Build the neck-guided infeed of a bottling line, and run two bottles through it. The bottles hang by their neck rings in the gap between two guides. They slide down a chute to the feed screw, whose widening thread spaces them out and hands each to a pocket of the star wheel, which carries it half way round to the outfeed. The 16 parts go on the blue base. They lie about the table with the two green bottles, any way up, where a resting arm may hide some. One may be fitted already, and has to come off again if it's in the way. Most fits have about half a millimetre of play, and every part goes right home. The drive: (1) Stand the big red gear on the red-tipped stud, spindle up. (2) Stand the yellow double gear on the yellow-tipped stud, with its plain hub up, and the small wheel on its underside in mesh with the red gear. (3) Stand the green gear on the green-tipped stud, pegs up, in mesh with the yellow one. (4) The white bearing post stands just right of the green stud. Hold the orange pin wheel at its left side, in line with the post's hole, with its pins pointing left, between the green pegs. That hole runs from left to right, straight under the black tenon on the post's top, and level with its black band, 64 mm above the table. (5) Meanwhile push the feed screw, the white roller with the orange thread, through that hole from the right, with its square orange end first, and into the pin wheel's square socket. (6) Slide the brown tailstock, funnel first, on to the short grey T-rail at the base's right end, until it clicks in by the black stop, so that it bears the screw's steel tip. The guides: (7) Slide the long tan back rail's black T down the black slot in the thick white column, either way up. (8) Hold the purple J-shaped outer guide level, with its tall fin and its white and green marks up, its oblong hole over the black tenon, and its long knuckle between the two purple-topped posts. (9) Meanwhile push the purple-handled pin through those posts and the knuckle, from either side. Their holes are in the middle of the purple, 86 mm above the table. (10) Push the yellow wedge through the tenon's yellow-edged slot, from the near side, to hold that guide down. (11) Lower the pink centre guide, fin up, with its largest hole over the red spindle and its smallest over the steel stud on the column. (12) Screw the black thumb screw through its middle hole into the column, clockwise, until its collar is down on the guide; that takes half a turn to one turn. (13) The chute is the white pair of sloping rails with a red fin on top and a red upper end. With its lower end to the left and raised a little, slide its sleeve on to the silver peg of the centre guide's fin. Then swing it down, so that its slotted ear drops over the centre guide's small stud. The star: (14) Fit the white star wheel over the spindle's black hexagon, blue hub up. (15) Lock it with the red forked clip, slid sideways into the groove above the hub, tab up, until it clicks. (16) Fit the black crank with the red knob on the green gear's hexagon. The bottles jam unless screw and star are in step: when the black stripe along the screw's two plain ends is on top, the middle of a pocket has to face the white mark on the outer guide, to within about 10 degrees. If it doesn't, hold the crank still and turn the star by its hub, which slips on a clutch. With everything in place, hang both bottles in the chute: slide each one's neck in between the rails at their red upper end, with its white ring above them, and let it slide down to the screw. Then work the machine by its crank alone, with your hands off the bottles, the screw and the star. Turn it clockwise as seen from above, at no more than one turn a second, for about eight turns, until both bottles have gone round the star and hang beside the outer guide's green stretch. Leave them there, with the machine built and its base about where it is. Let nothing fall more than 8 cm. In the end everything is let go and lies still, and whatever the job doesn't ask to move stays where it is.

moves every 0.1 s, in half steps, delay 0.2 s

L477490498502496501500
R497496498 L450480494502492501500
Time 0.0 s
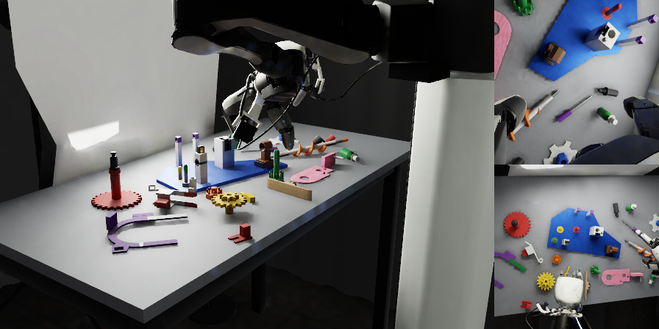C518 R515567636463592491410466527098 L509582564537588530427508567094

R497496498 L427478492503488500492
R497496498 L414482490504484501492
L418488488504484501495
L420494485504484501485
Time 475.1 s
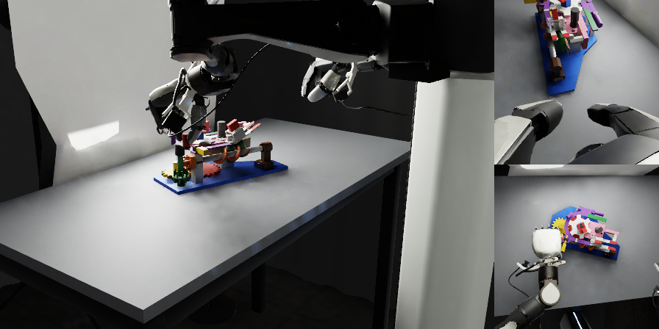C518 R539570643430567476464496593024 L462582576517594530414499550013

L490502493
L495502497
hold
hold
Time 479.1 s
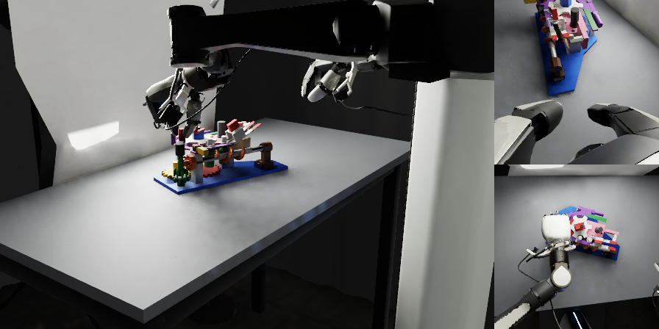C518 R539570643430567476464496593024 L460583588516594529413499549013

L524500453
L507498451
L496500450
L477500457
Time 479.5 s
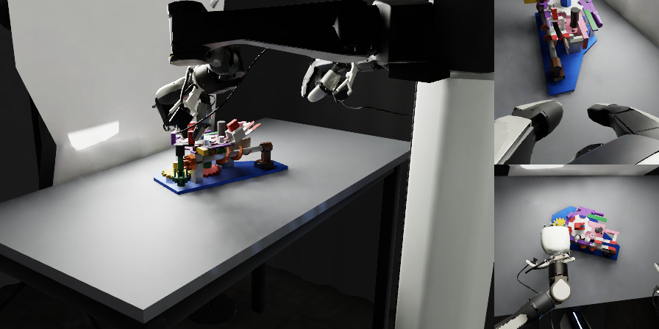C518 R539570643430567476464496593024 L465582580516594530413499550013

L463500462
L456498479
L448498490
L451500510
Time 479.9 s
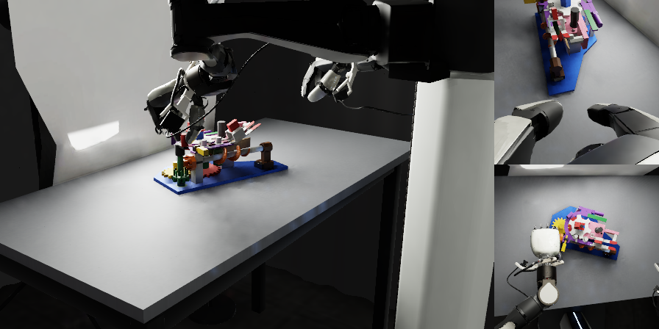C518 R539570643430567476464496593024 L461582575517594531414499551013

L454498526
L465498539
L475498546
L494498550
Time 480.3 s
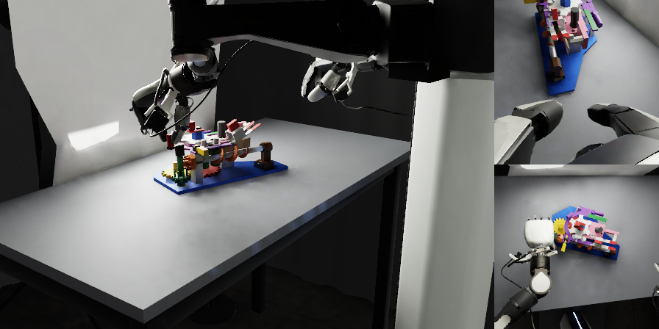C518 R539570643430567476464496593024 L452583577518594529414500550013

L509498553
L527496548
L542496542
L551498524
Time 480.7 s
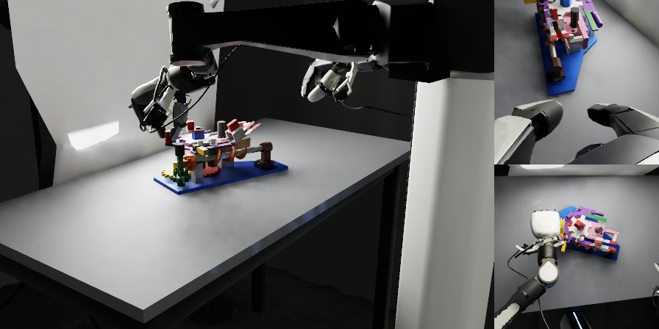C518 R539570643430567476464496593024 L452583585517594529413500550013

L556500510
L554500489
L546500474
L535500461
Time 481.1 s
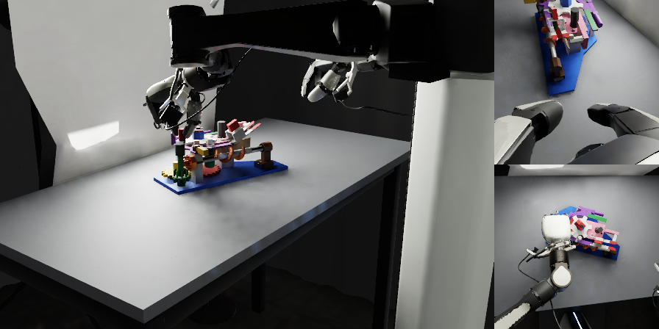C518 R539570643430567476464496593024 L460583588516594529413499549013

L524498453
L507500451
L495500452
L477500457
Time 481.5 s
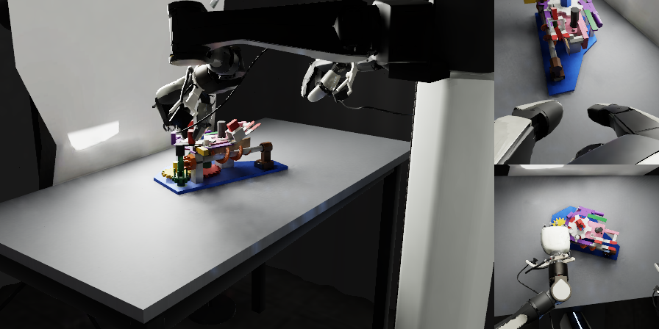C518 R539570643430567476464496593024 L465582580516594530413499550013

L463500462
L456498479
L450498491
L451500510
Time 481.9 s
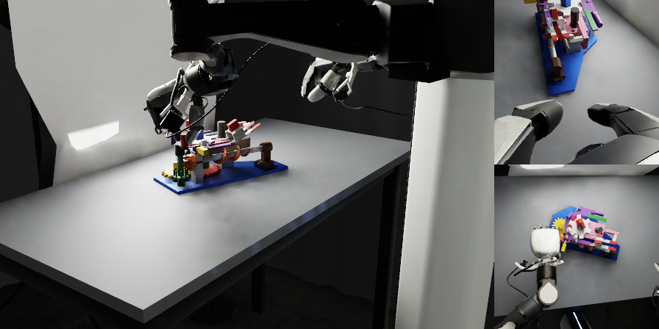C518 R539570643430567476464496593024 L461582575517594531414499551013

L455498525
L465498539
L475498546
L491498547
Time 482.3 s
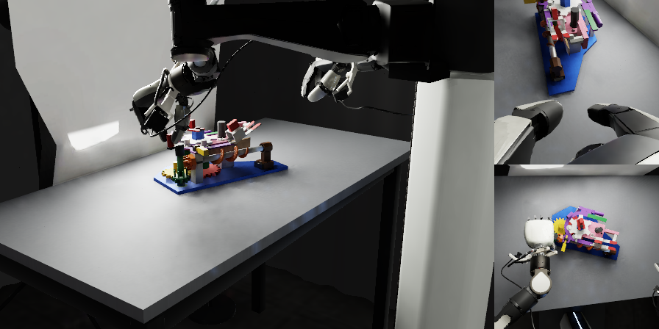C518 R539570643430567476464496593024 L453583577518594529414500550013

L504498542
L511498537
L514496525
L517496517
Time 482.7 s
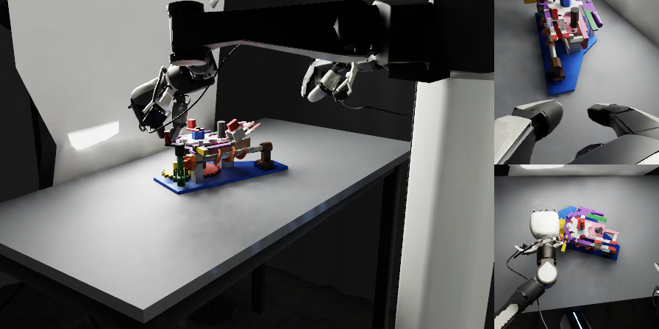C518 R539570643430567476464496593024 L452583584517594529413500550013

L516496512
L518496513
L521496512
L522496513
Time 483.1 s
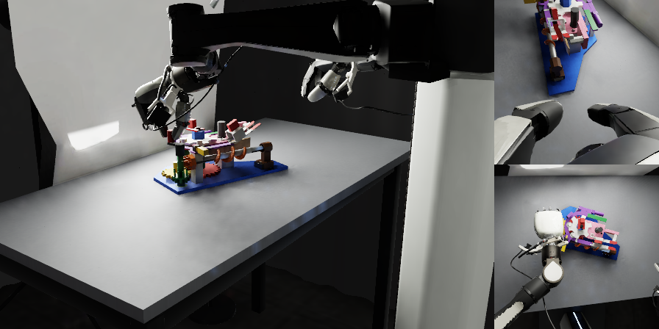C518 R539570643430567476464496593024 L453583586516595529413500549013

L522498511
L517500507
L509500504
L503498502
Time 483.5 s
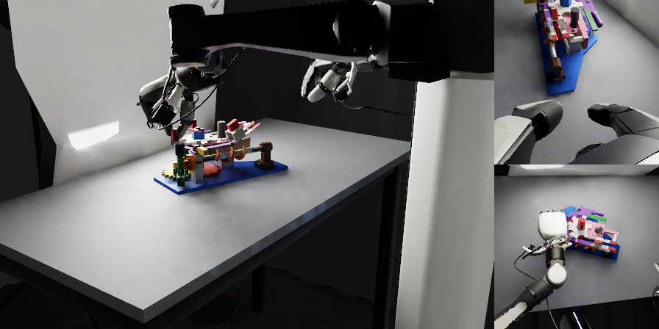C518 R539570643430567476464496593024 L455582588516594529413499550013

L503498502
L503498502
L503498502
L503500502
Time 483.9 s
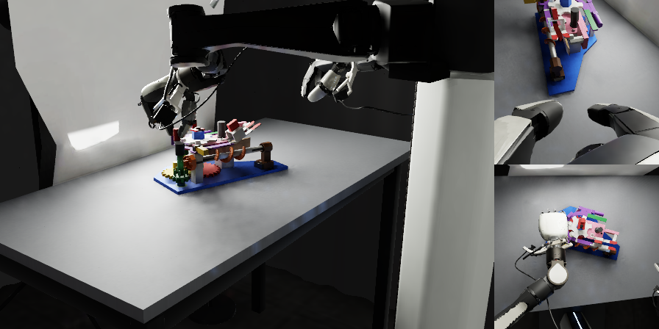C518 R539570643430567476464496593024 L456582588516594530413499550013

hold
hold
hold
hold
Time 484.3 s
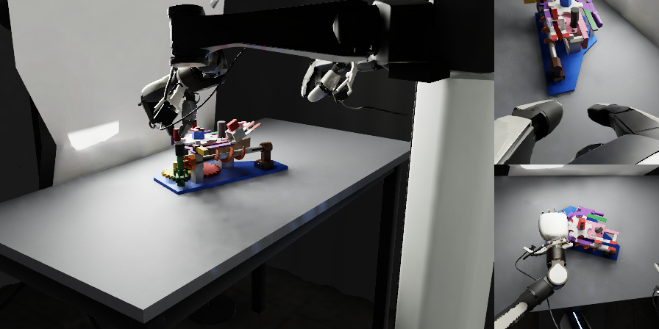C518 R539570643430567476464496593024 L456582588516594530413500550013

L519500504
L539498508
L545500492
L542504476
L532502461
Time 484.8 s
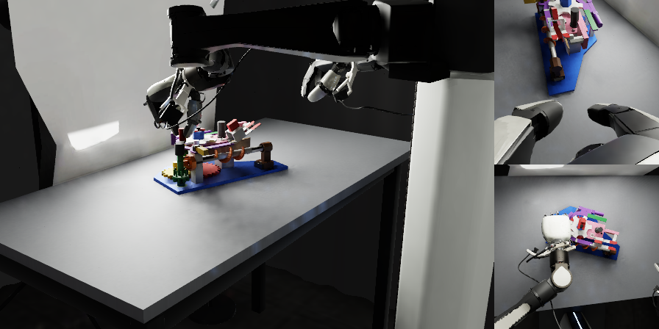C518 R539570643430567476464496593024 L460582588516594529413500549013

L524502453
L506500450
L496500450
L477500457
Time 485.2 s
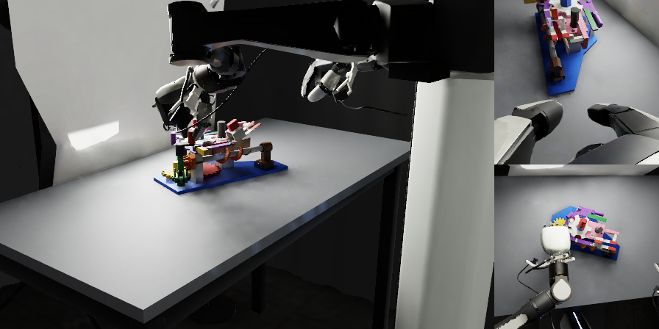C518 R539570643430567476464496593024 L465582581516594530413499550013

L462502461
L454502475
L444500485
L448500505
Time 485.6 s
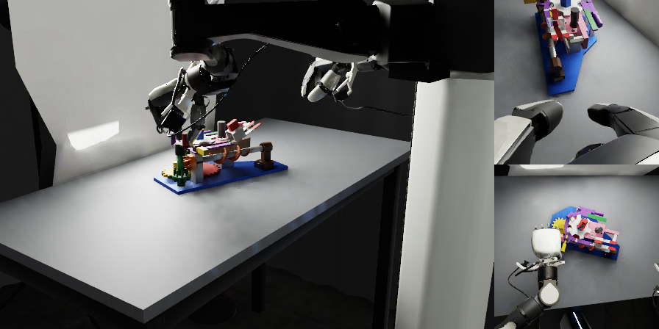C518 R539570643430567476464496593024 L461582575518594531414499551013

L451500521
L460500536
L472500546
L491498550
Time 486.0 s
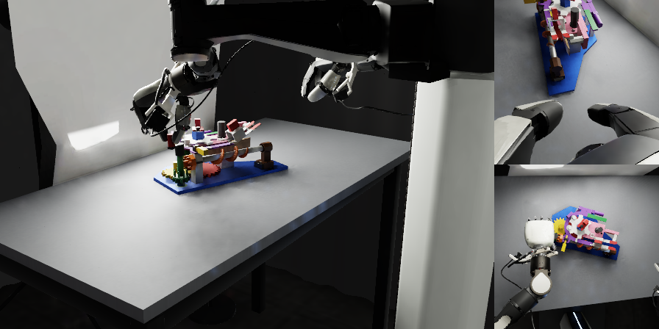C518 R539570643430567476464496593024 L453582576518594529414500550013

L506498551
L524498546
L537498541
L547500524
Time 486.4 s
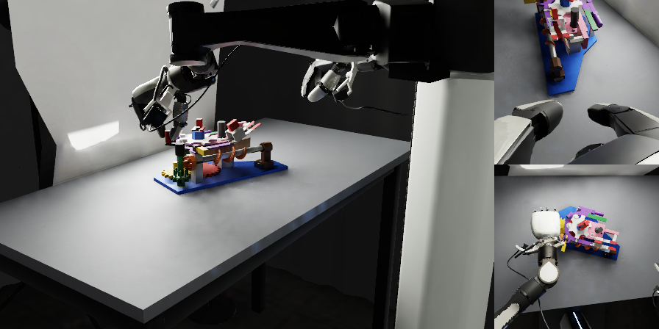C518 R539570643430567476464496593024 L452583585516594529413500550013

L553502508
L548502487
L543502474
L532500461
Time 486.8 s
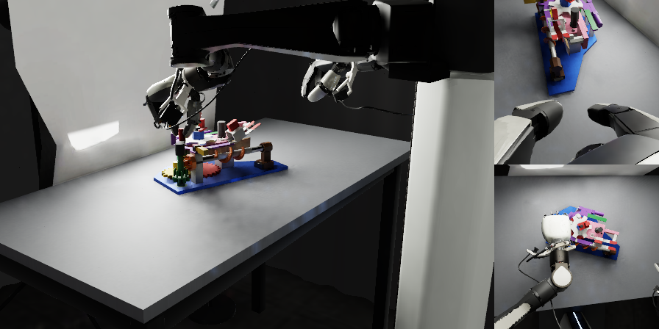C518 R539570643430567476464496593024 L460582588516594529413499549013

L524500453
L509502450
L496502450
L477500457
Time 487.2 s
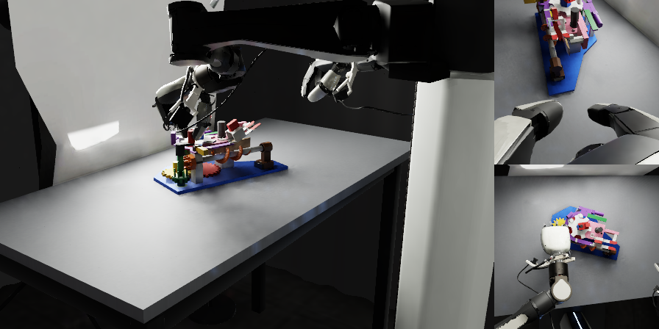C518 R539570643430567476464496593024 L465582581516594530413499550013

L463502462
L454502475
L444500485
L448500505
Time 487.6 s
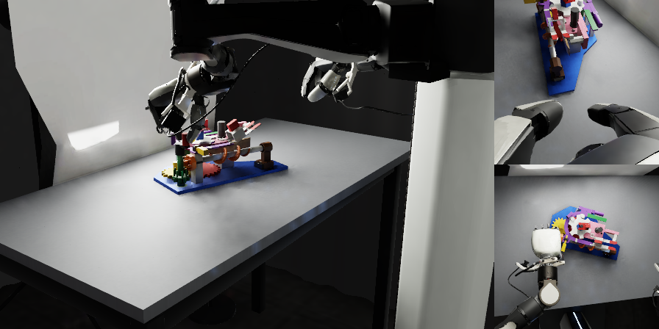C518 R539570643430567476464496593024 L462582575517594531414499551013

L451500521
L460500536
L472500546
L491500550
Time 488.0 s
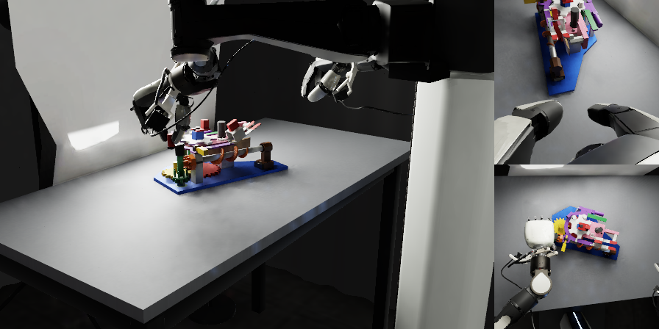C518 R539570643430567476464496593025 L453582576517594529414500550013

L506498551
L525498545
L537498541
L547500524
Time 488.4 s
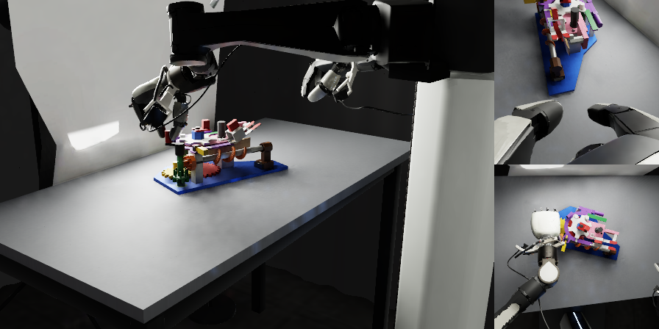C518 R539570643430567476464496593025 L452582585516594529413500550013

L555504509
L550502489
L541500473
L532500461
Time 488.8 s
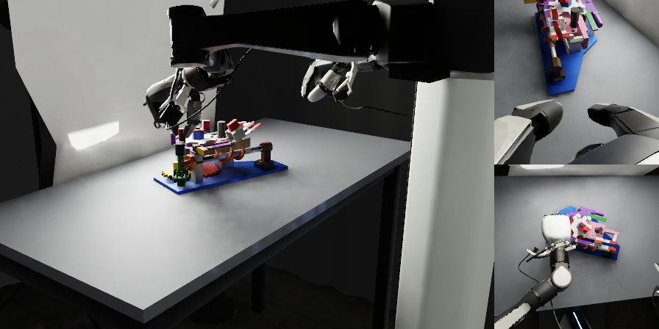C518 R539570643430567476464496593025 L460582588516594529413499549013

L524502453
L509502450
L494502449
L475502455
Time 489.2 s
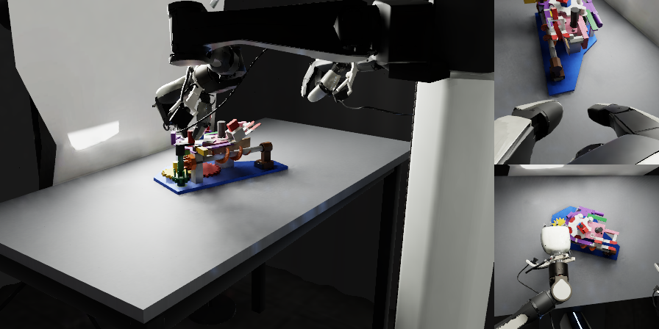C518 R539570643430567476464496593025 L465582580515594530413499550013

L463502462
L454502475
L446500486
L448500505
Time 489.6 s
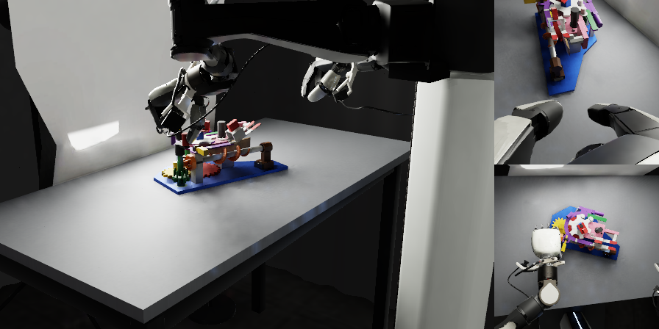C518 R539570643430567476464496593025 L462582575517594531414499551013

L452500523
L462500537
L473500545
L491500550
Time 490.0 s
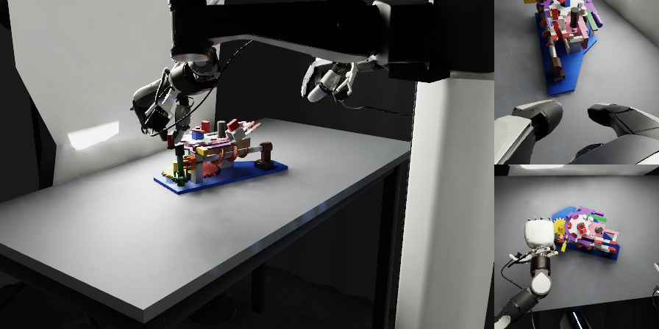C518 R539570643430567476464496593025 L453582576517594529414500550013

L505498552
L524498546
L538498539
L548500522
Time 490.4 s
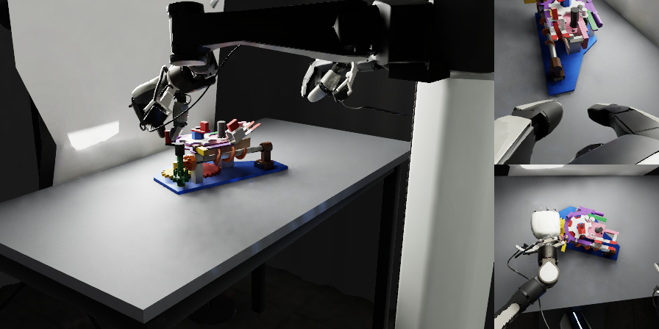C518 R539570643430567476464496593025 L452583585516594529413500550013

L555502509
L550502489
L541502473
L532500461
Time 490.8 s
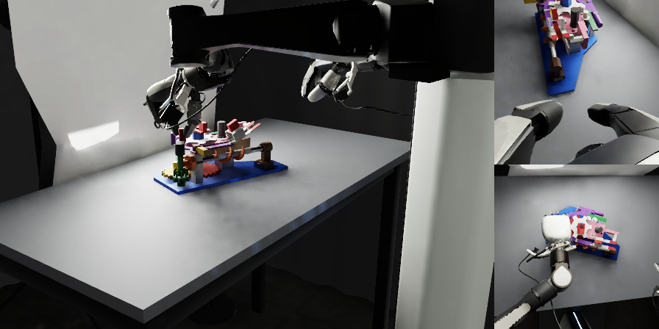C518 R539570643430567476464496593025 L460582588516594529413499549013

L524502453
L506502450
L494502449
L483502458
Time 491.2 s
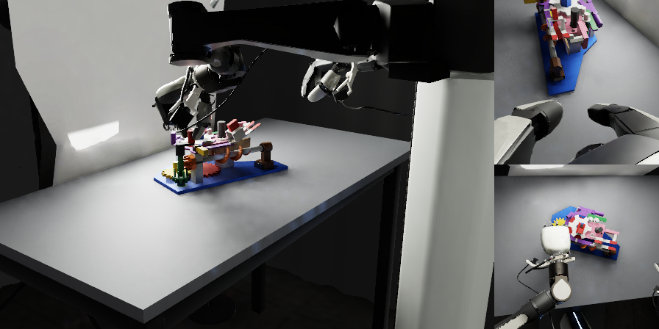C518 R539570643430567476464496593025 L465582581516594530413499550013

L478502469
L477502477
L481504482
L479504488
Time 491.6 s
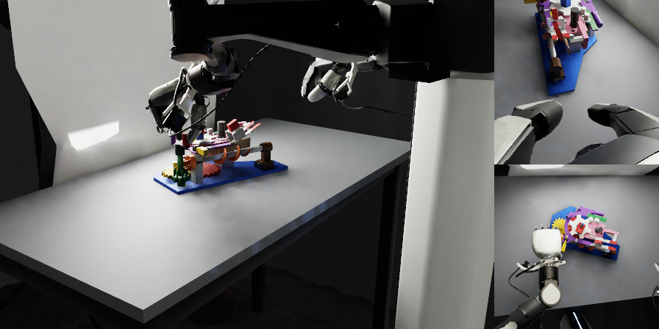C518 R539570643430567476464496593025 L462582576517594531414499550013

L480504493
L481504496
L480500501
L480500503
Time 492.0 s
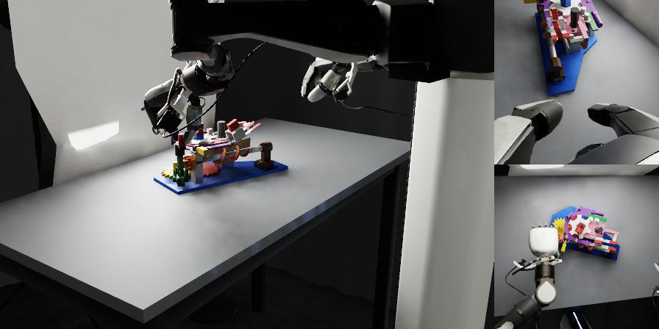C518 R539570643430567476464496593025 L460582575517594530414499551013

L482500502
L489500502
L494500501
hold
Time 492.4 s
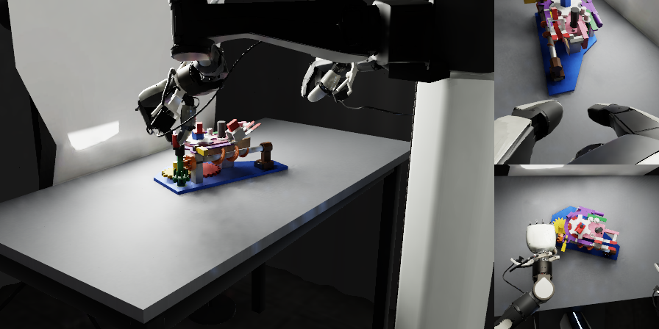C518 R539570643430567476464496593025 L457582575517594530413500550013

hold
hold
hold
hold
